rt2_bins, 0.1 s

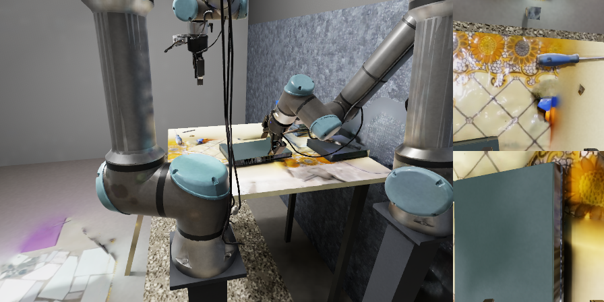R 398 8 86, 56 8 -83, -82 -10 -56, 74. L 593 240 308, 20 0 -98, 98 3 20, 72. Camera -443 336 462, 89 -18 -41, -20 -98 0

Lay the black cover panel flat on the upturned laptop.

0 129 142 125 124 133 138 40 128 128 128 128 128 128 43
